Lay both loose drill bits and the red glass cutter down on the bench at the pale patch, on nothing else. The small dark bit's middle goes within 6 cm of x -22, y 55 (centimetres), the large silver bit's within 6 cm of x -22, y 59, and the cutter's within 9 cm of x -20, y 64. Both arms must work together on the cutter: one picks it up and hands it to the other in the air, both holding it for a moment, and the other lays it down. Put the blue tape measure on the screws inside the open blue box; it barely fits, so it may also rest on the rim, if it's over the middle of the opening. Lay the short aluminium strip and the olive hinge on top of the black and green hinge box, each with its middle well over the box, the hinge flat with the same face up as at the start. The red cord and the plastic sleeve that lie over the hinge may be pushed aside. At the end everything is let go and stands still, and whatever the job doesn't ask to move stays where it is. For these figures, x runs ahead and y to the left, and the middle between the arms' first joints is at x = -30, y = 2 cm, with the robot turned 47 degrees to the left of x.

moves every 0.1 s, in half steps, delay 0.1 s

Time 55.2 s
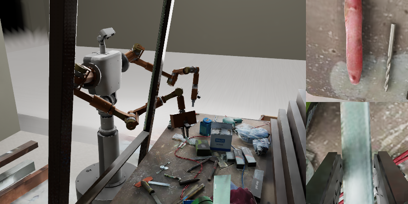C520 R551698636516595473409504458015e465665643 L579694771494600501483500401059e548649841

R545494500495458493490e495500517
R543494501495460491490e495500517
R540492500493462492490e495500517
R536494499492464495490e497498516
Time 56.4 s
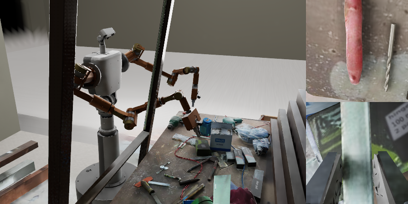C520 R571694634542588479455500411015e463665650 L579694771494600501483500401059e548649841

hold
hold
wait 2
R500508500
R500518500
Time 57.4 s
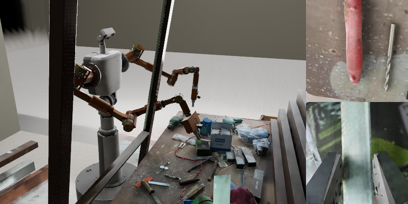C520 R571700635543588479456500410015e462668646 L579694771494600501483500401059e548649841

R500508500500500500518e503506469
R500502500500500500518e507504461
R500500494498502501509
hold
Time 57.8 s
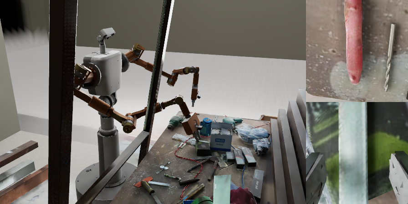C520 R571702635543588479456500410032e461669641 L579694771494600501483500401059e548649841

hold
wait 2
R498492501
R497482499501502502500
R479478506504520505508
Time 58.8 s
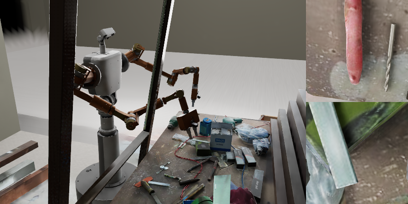C520 R560698637527593474427502432052e465665642 L579694771494600501483500401059e548649841

R433508520519582510500
R442510517517582506500e506490504
R449510517516584503500e504498494
R453508511513578501500
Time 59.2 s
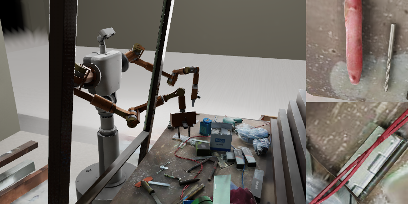C520 R547700641506597477401503489057e466663648 L579694771494600501483500401059e548649841

R454508513513574501500
R466506512511554502500
R478506510507534502500e499508481
R491502503503518501500e502508476
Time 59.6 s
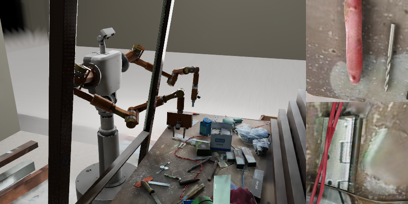C520 R539701644496599486406501535057e465663649 L579694771494600501483500401059e548649841

hold
hold
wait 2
R497510503
R496520506496502501500
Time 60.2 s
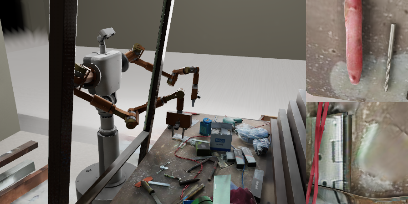C520 R538701644495599487408500540057e465664647 L579694771494600501483500401059e548649841

R492536507494504502500
R491548510494504502500e489518483
R490546508494504502500e492518473
R496540500
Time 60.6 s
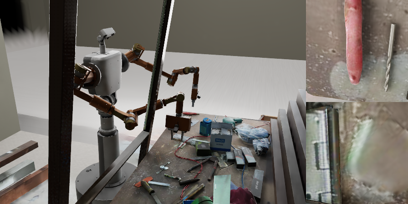C520 R536709646493598484409501542057e463666646 L579694771494600501483500401059e548649841

R500526500
R498516501
R498506501e503502484
Re505500483
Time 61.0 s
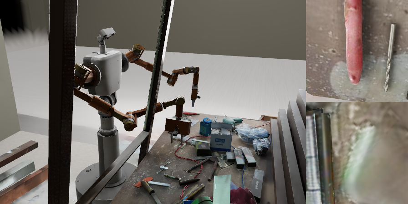C520 R536714646493598483410501543057e462668644 L579694771494600501483500401059e548649841

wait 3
R500502500
R500504500
R500504500
R500504500e505500479
R500506500e506500475
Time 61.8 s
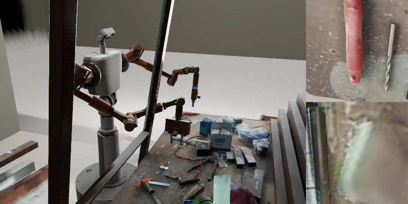C520 R536715646493598483410501543057e462668642 L579694771494600501483500401059e548649841

R501506497
R502504499
R500500500
hold
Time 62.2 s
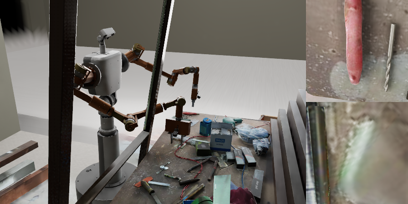C520 R536715646493598483410501543057e463669640 L579694771494600501483500401059e548649841

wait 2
R496500501
R492500503
R478500510
R466500517
R458502520e479524489
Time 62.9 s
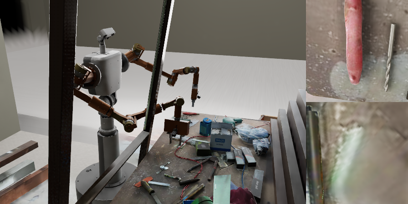C520 R533715647493598482410502543057e461670639 L579694771494600501483500401059e548649841

R456500520e479524482
R479496508
R500492496
R525494482
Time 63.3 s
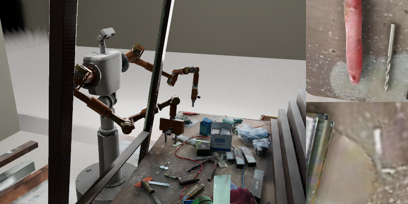C520 R527715651493598483410501543057e458674638 L579694771494600501483500401059e548649841

R543502471
R536502476e528478471
R520504486e518486474
R508502493
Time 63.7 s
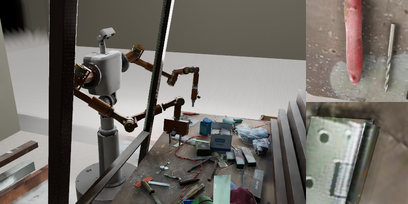C520 R534715646493598483410501543057e462670634 L579694771494600501483500401059e548649841

hold
hold
hold
R504500500500516500500
R510500503500530500500
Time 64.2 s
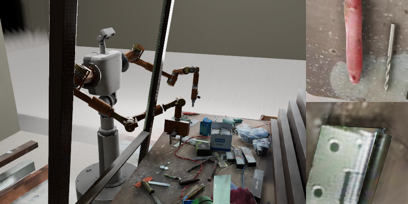C520 R534715645492598483411501546057e463669633 L579694771494600501483500401059e548649841

R514498503500534500493
R513498501501534502493
R507498502501518502500
hold
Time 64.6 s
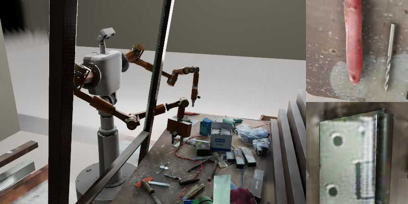C520 R536715645488598485424500565052e466666635 L579694771494600501483500401059e548649841

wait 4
R500502500
R500506500
R500506500
R500504500
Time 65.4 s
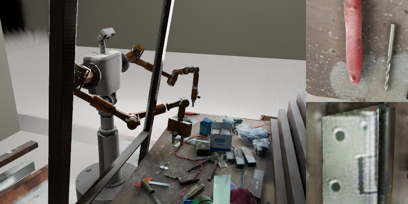C520 R537715645488598486424500565051e467665635 L579694771494600501483500401059e548649841

R500504500
R500506500e501500485
R500506500e503500484
R502504499
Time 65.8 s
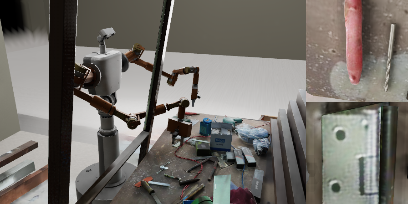C520 R537716645488598486424500565051e467665634 L579694771494600501483500401059e548649841

R500500500
R500500500
R500500500
R500498500
hold
R499500498500500500475
R500500500500500500475
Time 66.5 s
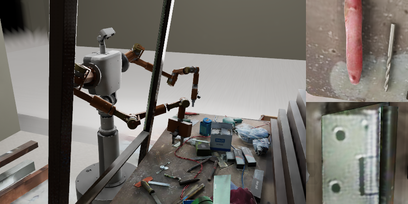C520 R537716645488598486424500565044e467665633 L579694771494600501483500401059e548649841

R500500500500500500489
R500500500500500500490
R500500500500500500490
hold
R497496497
R491490493
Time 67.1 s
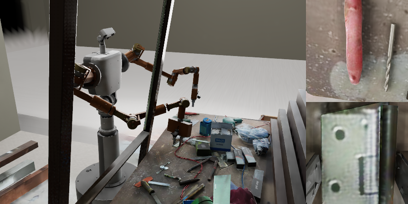C520 R537716645488598486424500565037e467665633 L579694771494600501483500401059e548649841

R480476492498492501490
R471460496498484501490
R472442500498474501490
R475426503496468501490
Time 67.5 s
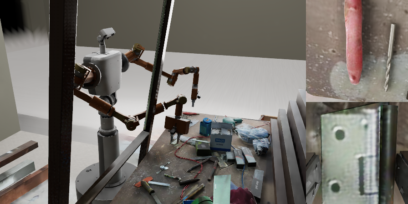C520 R532709645489598484418500558037e466667632 L579694771494600501483500401059e548649841

R486436503498474501490
R496450501498482501490
R500474500498492501490
R502492499
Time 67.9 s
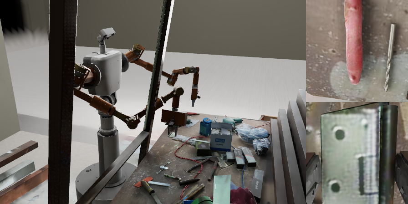C520 R529698645491598480410500544037e467666630 L579694771494600501483500401059e548649841

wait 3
Re500500500
R506498500502496499490e501498502
R515496499504490499490e501498504
R523496498505488496490e501496508
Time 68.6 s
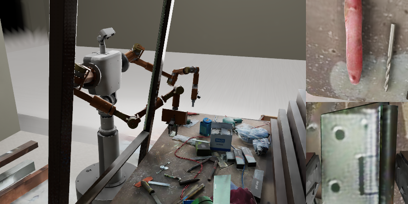C520 R530697645492598480409500540037e468665631 L579694771494600501483500401059e548649841

R529496498504484494490e502496510
R533494496504480494490e502496512
R538492494506478493490e503494514
R544492492505476492490e504494516
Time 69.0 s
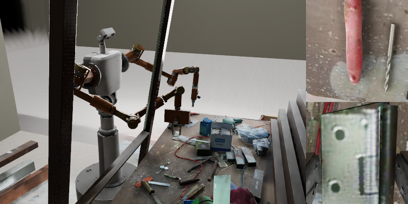C520 R537696644498599483404503528037e468664632 L579694771494600501483500401059e548649841

R545492490503472490490e502494516
R545490488503470490490e502492518
R546492485501470491490e504492518
R547494483499468492490e504490518
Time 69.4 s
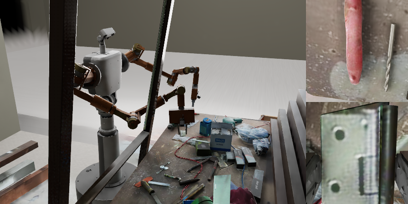C520 R546694641508599486401509506037e468663636 L579694771494600501483500401059e548649841

R547494478497466492490e503490520
R545494477497464492490e503490520
R542496476495464491490e503490520
R541498472493464492490e501490521
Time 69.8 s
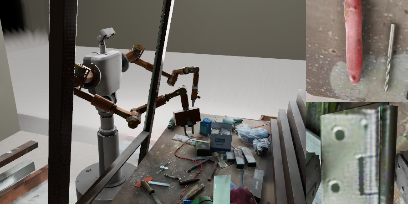C520 R556693636517598487403514479037e469661640 L579694771494600501483500401059e548649841

R538500471492464495490e503488520
R535502472490464495490e504488518
R531506474489466498490e502490516
R528508473489466498490e502490516
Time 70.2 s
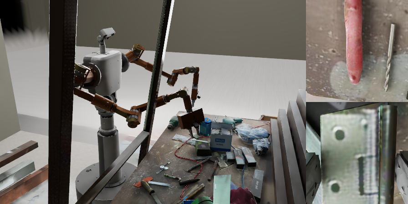C520 R564693630525596485414515452037e470659644 L579694771494600501483500401059e548649841

R524508474489466498490e502492516
R521510475487470499490e501492515
R520510478487472500490e501492515
R516512481488472502490e502492512
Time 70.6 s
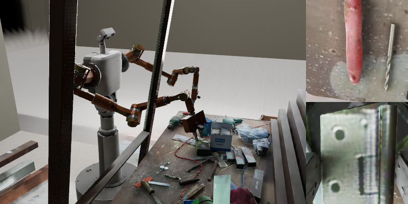C520 R569695624530594483429510431037e470657647 L579694771494600501483500401059e548649841

R513510483490474502490e500494511
R510510486490478502490e500496511
R508510488492482501490e499496509
R507508491494486500490e498498507
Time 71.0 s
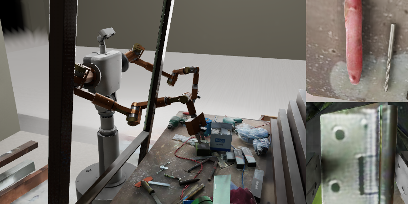C520 R572697620532593481443503418037e470655649 L579694771494600501483500401059e548649841

R504506492494490500490e500498504
R503504497498494501490e499498503
R500502500e500498500
hold
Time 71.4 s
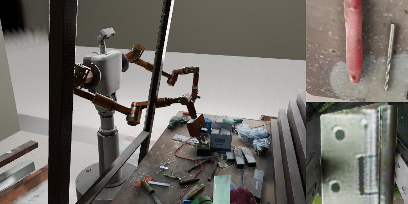C520 R573698619532593481448500414037e470655650 L579694771494600501483500401059e548649841

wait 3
R499506498
R502512499497500499490
R502514499
R499514498e496520465
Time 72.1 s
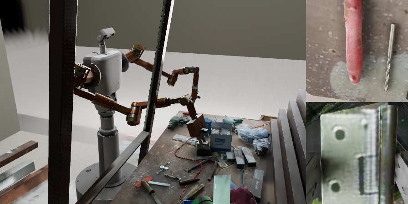C520 R573699619533592480448500414037e470656650 L579694771494600501483500401059e548649841

R500508500500502500514e497520458
R498504494501502502514
R499500496500500500505
hold
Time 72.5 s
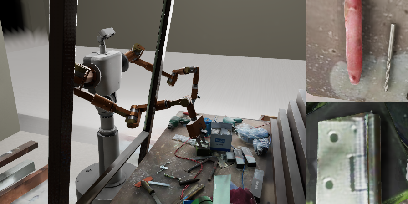C520 R573701619532592480448500415050e469658645 L579694771494600501483500401059e548649841

hold
hold
hold
R498486501
R496474501
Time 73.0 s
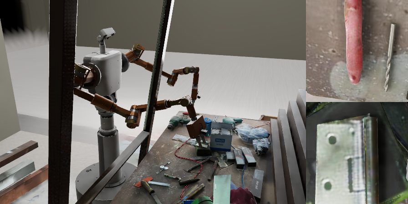C520 R573700618533592479448500415050e469658645 L579694771494600501483500401059e548649841

R483454506
R469438514e496512484
R469448514e496516472
R473466508
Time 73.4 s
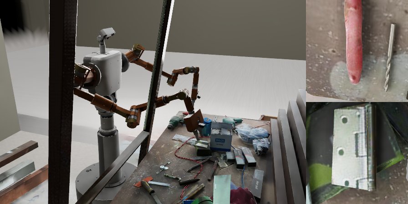C520 R569690622533592480448500414050e469659645 L579694771494600501483500401059e548649841

R486482503
R499496503e501502491
Re503500490
hold
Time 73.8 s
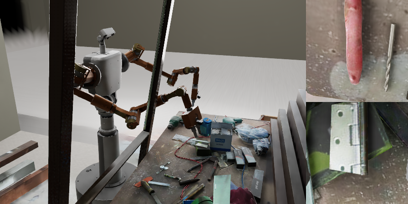C520 R566687622533592480448500414050e469660643 L579694771494600501483500401059e548649841

hold
hold
hold
hold
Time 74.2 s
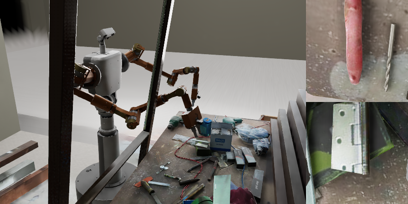C520 R566687622533592480448500414050e469660643 L579694771494600501483500401059e548649841

hold
hold
hold
hold
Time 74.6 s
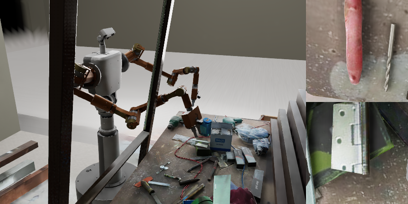C520 R566687622533592480448500414050e469660643 L579694771494600501483500401059e548649841

hold
hold
hold
hold
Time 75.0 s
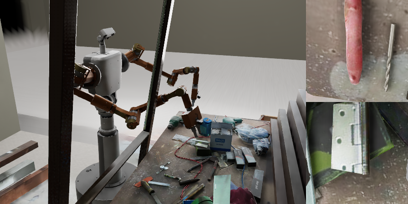C520 R566687622533592480448500414050e469660643 L579694771494600501483500401059e548649841

hold
hold
hold
hold
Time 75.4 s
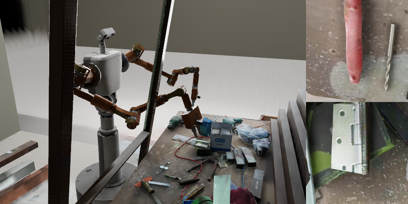C520 R566687622533592480448500414050e469660643 L579694771494600501483500401059e548649841

done
